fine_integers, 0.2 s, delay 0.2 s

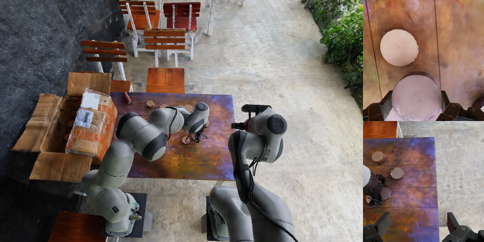R 350 -345 385, 46 -1 -89, 0 -100 1, 88. L 456 -136 29, -2 -1 -100, 100 -7 -2, 72. Camera -149 -35 1277, 50 1 -86, 4 -100 1
34981,-34469,38519,30469,2,7365,8758,45636,-13575,2948,-22863,-21399,293,7187

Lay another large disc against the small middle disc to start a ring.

34980,-34467,38518,30469,3,7365,8770,46081,-12832,1637,-22625,-21779,41,3123
